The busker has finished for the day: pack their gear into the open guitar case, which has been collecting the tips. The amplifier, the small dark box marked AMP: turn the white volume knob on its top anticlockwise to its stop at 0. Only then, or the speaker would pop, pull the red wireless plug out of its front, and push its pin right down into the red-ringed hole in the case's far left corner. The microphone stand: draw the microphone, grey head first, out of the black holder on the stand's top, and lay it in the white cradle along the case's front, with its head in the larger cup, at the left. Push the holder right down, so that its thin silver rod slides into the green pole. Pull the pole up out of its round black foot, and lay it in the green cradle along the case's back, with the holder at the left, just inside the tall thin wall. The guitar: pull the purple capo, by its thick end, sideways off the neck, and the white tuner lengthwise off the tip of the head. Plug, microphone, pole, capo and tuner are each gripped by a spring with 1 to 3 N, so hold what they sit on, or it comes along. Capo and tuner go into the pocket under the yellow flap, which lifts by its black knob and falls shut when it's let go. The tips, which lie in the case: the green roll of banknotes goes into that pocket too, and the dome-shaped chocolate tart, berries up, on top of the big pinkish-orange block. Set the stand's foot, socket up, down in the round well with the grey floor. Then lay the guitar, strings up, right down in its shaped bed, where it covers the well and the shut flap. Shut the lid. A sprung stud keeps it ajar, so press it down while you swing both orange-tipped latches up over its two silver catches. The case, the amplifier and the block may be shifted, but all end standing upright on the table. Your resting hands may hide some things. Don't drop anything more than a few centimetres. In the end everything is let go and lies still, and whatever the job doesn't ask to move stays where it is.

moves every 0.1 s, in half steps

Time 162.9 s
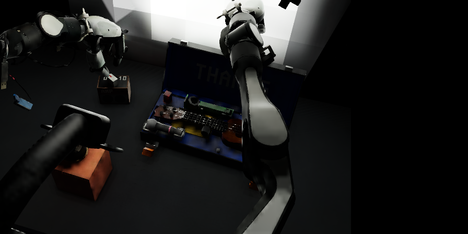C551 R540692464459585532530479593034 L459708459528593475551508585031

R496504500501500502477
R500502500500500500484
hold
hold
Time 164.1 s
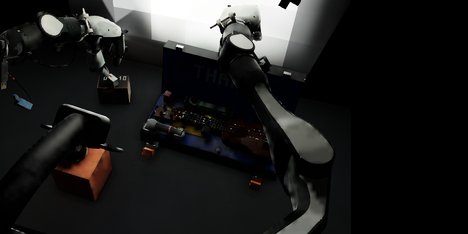C551 R536688454460583538531474591016 L459708459528593475551508585031

R481486434505498496500
R479492429507498495500
R482496436506498493500
R481502434506500493500
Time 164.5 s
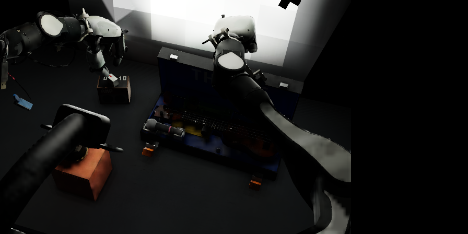C551 R532687444461582541530469590016 L459708459528593475551508585031

R478508427507500495500
R479508435505500496500
R481516434505500496500
R480522433507500495500
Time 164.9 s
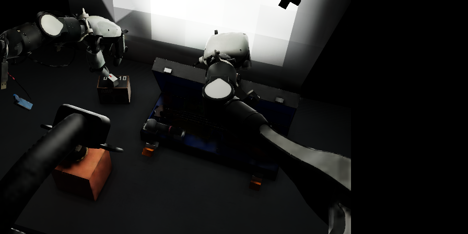C551 R528688432463580546530463588016 L459708459528593475551508585031

R483522438
R483528440502500495500
R483534438507500495500
R485532444505500496500
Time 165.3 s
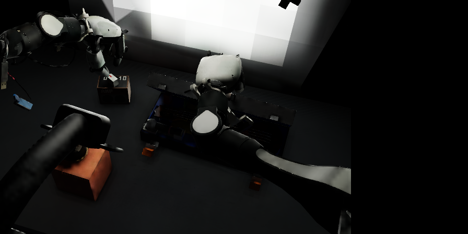C551 R523694420464578551528457586016 L459708459528593475551508585031

R485538446504500494500
R485546446506500493500
R488542453504502494500
R485548456503502497500
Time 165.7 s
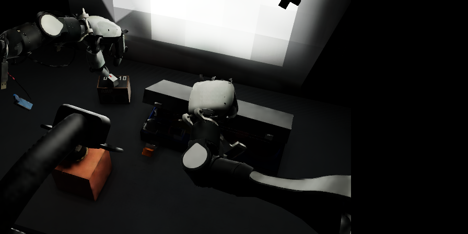C551 R520702412465577554527453584016 L459708459528593475551508585031

R486554458507502495500
R486552463504502494500
R489562466504502494500 L516502485505512502475
R494564472509502495500 L532504471510524503475
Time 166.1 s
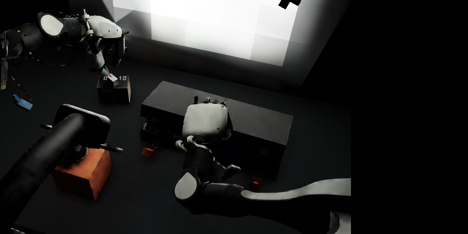C551 R518712405467574559526447581016 L459708459525594477556506583020

R495558476505502496500 L538504464506520500483
R497558480503502497500 L545506455506524500500
R499550485506502493500 L550510451511534502500
R501534491502502495521 L554508447511536500500
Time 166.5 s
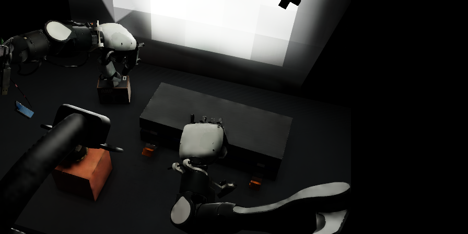C551 R517722402468572561525444579016 L468709451518596481571501570008

R502518495499502498521 L556510444509536501500
R509494490499504498515 L555510442510538503500
R517484483499504496509 L556510444511540502500
R518478480499504498507 L554510445511540502500
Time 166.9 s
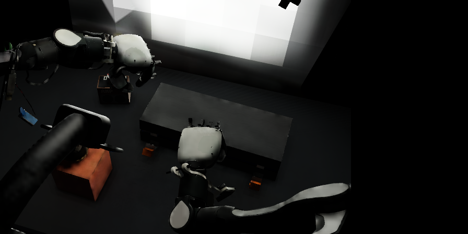C551 R516721400467572561524444579026 L477711443511599487587497549008

R523478481499504498505 L554510445510538503500
R521478483491500493505 L553510448512538504500
R522476485483498485505 L551508450512540504500
R522482485476492482500 L551508448512540504500
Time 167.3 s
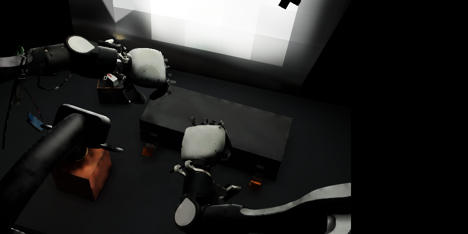C551 R518717397470578555519449584028 L485713434505600494597497525008

R520490484472488478500 L550508451514540503500
R521500481470484477479 L548508453514540503500
R521500483472482477479 L548508453512540504500
R523500482472480477485 L547508454512540504500
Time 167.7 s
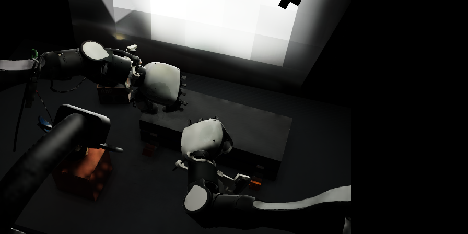C551 R520717394477590537503463593013 L492714427502600502600498502008

R523500482472480478500 L545508457514540503500
R523500481473478480500 L541518463510530503500
R523500481476476482500 L536526467504518500500
R524500480476472483500 L517528478501508502500
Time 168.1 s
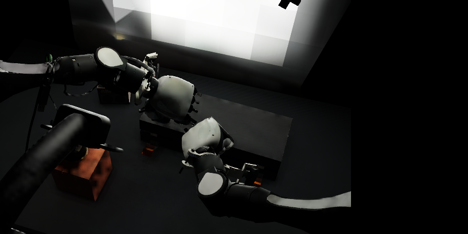C551 R523718390487598514480484597008 L500717420501599510598501481008

R527500481477470485500 L501528485500504504500
R531504481480470486500 L493526492500502506500
R537506484482470488500 L490530491498502507500
R540510482484468491500 L491524493
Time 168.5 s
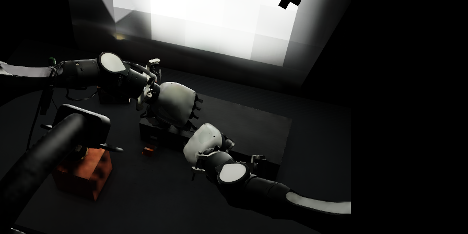C551 R526720386494600498456499590008 L500720419500600509598502480008

R540508482485466495500 L492516497
R543512479488464496500 L492514497
R546516476489464500500 L492514497
R547518473495462504500 L492514497
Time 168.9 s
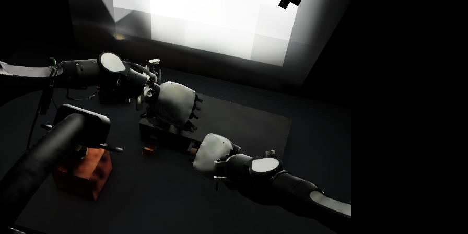C551 R531722383499599489435508576008 L500720419500600509598502480008

R547518471500466511500 L492514497
R549518472502472512500 L492514497
R547516478505476509500 L492514497
R541512484505482507500 L492514497
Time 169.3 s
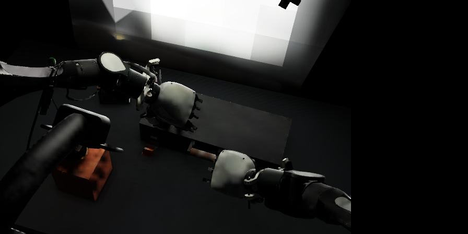C551 R538726376493599489418501557008 L500720419500600509598502480008

R527506492503490503500 L492514497
R521508498505494502500 L492514497
R516512502506496504500 L492514497
R517516500504496505500 L492514497
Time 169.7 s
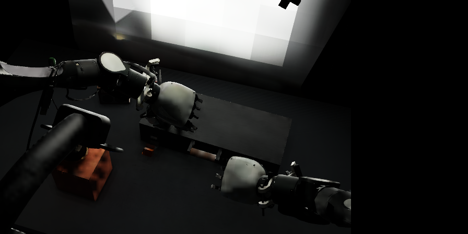C551 R542728375491599491415497552008 L500720419500600509598502480008

R513516501506494504500 L492514497
R511514502506494504500 L492514497
R513514501504496505500 L492514497
R511512502505498502500 L492514497
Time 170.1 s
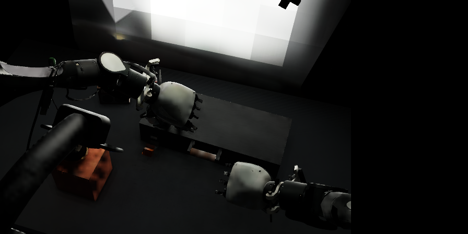C551 R543730374488599493413493548008 L500720419500600509598502480008

R510506505 L492514497
R504502505 L492514497
R502500506 L492514497
R504500505 L492514497
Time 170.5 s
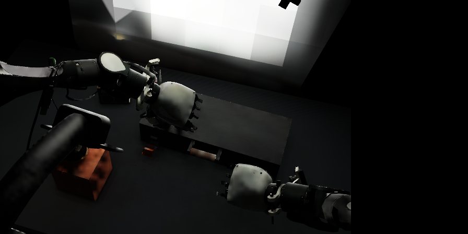C551 R543731374488599494412492548008 L500720419500600509598502480008

R504498505 L492514497
R503500503 L492514497
R503500503 L492514497
L492514497
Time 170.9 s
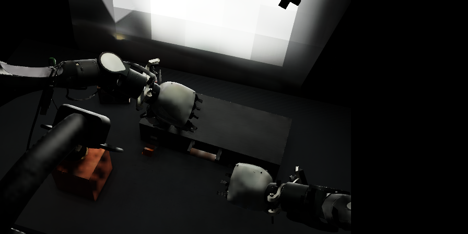C551 R544731375488599495413492548008 L500720419500600509598502480008

L492514497
L492514497
L492514497
R503512507 L492514497
R506524515 L492514497
R506532517 L492514497
R505534518 L492514497
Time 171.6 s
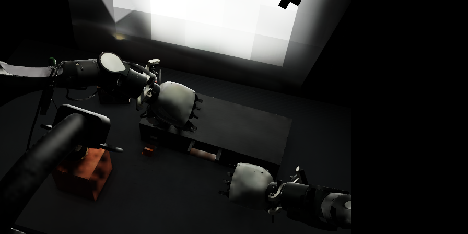C551 R545735377489599495413493549008 L500720419500600509598502480008

R504518522 L492514497
R506504526 L492514497
R508478521 L492514497
R512460515 L492514497
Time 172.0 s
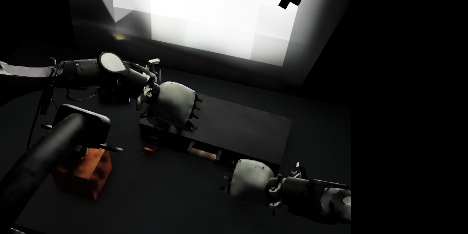C551 R546735380488599493413493548008 L500720419500600509598502480008

R509454513 L492514497
R510450520 L492514497
R510454526 L492514497
R514456531 L492514497
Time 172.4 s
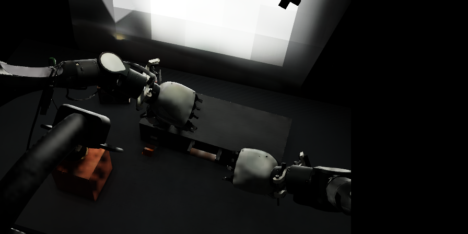C551 R547728383488599492412493548008 L500720419500600509598502480008

R511468528 L492514497
R509476524 L492514497
R508484521 L492514497
R505486519 L492514497
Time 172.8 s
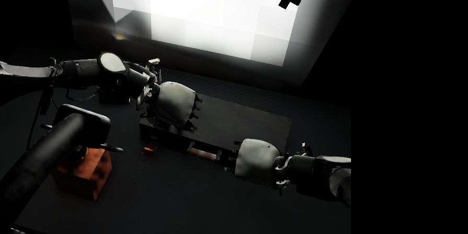C551 R548725386488599492412493548008 L500720419500600509598502480008

R505488518 L492514497
R505490518 L492514497
R505490518 L492514497
R506488517 L492514497
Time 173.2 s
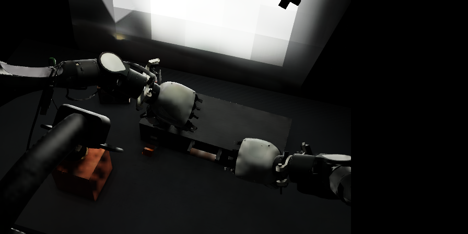C551 R548725386488599491412493547008 L500720419500600509598502480008

R506488517 L492514497
R506488517 L492514497
R504490516 L492514497
R503490514 L492514497
R503490514 L492514497
R499488498 L497506497501500502500
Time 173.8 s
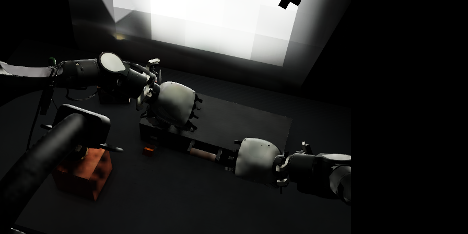C551 R548725386489599492412494547008 L500720419500600509598502480008

R490486480 L500500500500500500500
R488470485496500501500 L497482493503502503500
R492460495488498502500 L493464488507502508500
R497460527487498501500 L483466462514504514500
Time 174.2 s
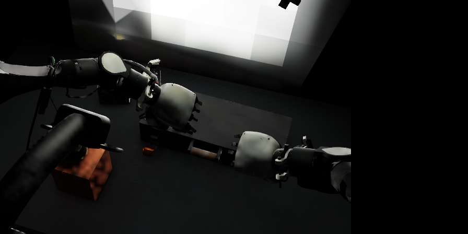C551 R547719386488599492413494549008 L499719417496599510598506480007

R504468548485498499500 L473474446520504518500
R504482544489498498500 L479482457517506511500
R498498544491498499500 L474500461516508509500
R496510540487498501500 L461518459513502512500
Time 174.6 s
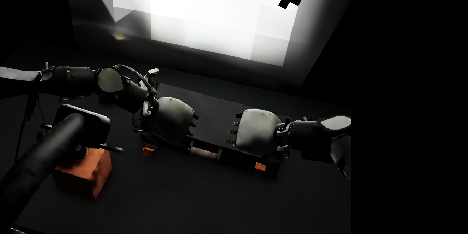C551 R549714396488598484413498550008 L493717407485597520596520480007

R494514541487496501500 L459522460511502513500
R494520530489496500500 L461530459508504510500
R492528514491496499500 L464530469508504505500
R493528503491498499500 L464530473507502506500
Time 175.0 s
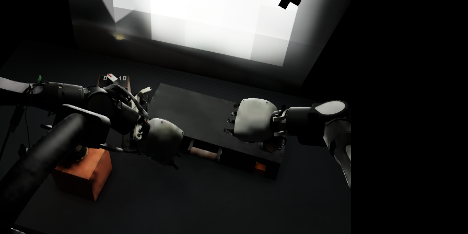C551 R548715403488597481413499550008 L486723401479594526594527479007

R495524498491498499500 L473522480504500505500
R496522491493498498500 L483520489
R499520485493498498500 L489520498
R500520483493498498500 L489518500
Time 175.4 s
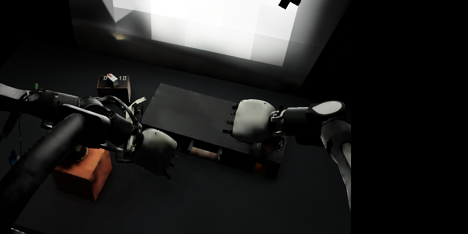C551 R548718403488597479413500550008 L482728398477593528593530478007

R498518484495496498500 L491516499
R498518484495496498500 L492512501
R498516484493498498500 L494510500
R498518484492498497500 L498504501
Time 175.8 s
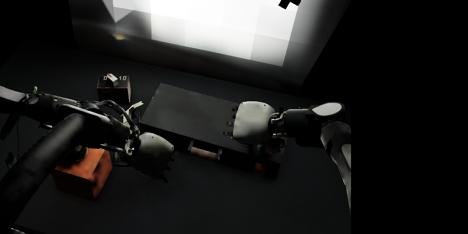C551 R548719403489597479413501549008 L480731398476593528593530479007

R499522481492496497500
R501524480492496495500 L503496503
R499524481492496497500 L503496501
R499522481492498497500 L503496501
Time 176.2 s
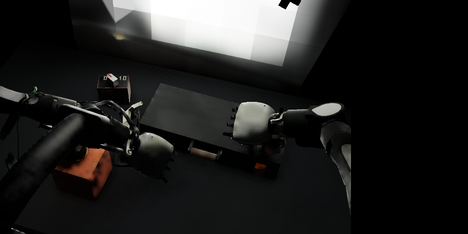C551 R548719403489597479413501549008 L480731398476593528593530479007

R499522481490498497500 L503496501
R500522483492498497500
R499522481492496497500
R499522481492496495500
R499522481492496495500
R499522481492496497500
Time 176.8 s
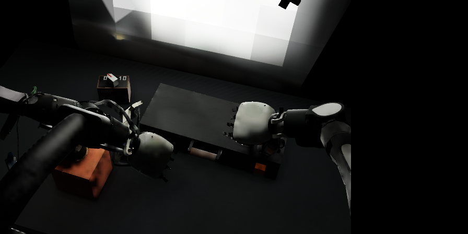C551 R548719403489597479413501549008 L480731398477593528593530479007

R500520483492498497500
R500520483492498497500 L503516507
R500520483492496497500 L506530515
R500520483494496496500 L505536519
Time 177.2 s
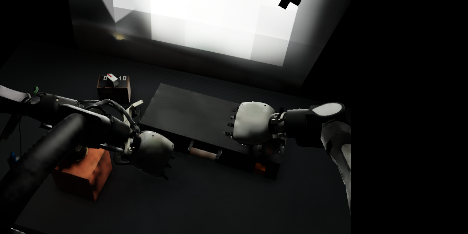C551 R548719403488597479413501549008 L481733401477593529593529479007

R498520484494496496500 L506532515
R500520483494498496500 L509514513
R502520482493498494500 L509500513
R502520484492498495500 L505482513
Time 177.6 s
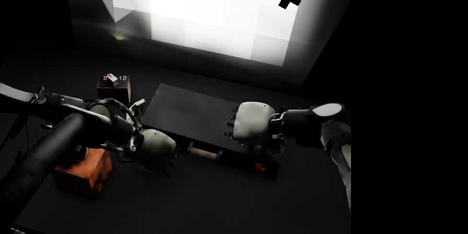C551 R548719403489597479413501549008 L482735404477593528593530480007

R501520485492496497500 L505468513
R500520483492496497500 L508458516
R498520484494496496500 L511456524
R498520484494498496500 L517458528
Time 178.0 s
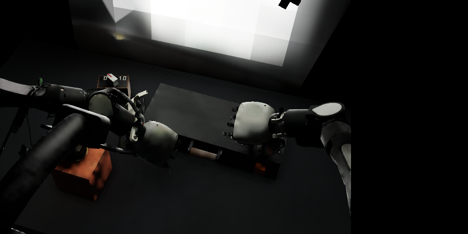C551 R548719403489597479413501549008 L483729405475594525593530478007

R502520484494498496500 L522460530
R502520482494498496500 L522466534
R501520485494498496500 L519472538506500498500
R502520484492496495500 L512482525
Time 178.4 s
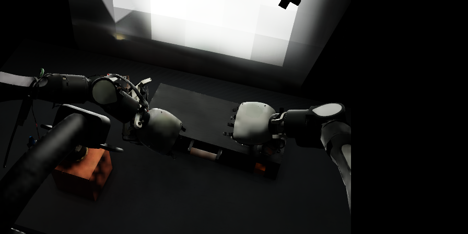C551 R549719403489597479413500549008 L485724409476594525593530479007

R502520484492496495500 L508492516
R498520484492496497500 L504498509
R498520484494496496500 L503498507
R498520484494496496500 L502498506
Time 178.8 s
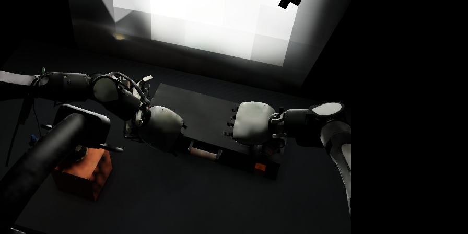C551 R549719403489597478413501549008 L486723410476593526593530479007

R500520483494498496500 L500500506
R502520482494498496500 L500500506
R501520485494498496500 L502500506
R502520484492498497500 L500500504
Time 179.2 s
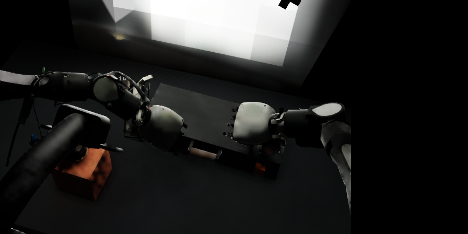C551 R549719403489597479413501549008 L486723410476593526593530479007

R502520484492498497500
R500520483492496497500
R498520484494496496500
R498520484494496496500
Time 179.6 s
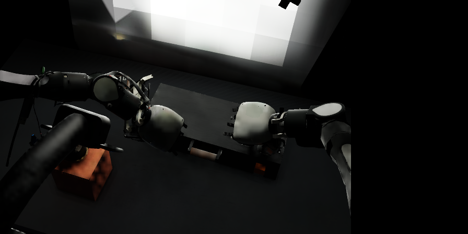C551 R549719403489597479413501549008 L486723410476593527593530479007

R500520483494498496500
R501510491497498497500 L495492487
R501500502500498500500 L490486474
R507478495 L481468473
R508458488 L476452477
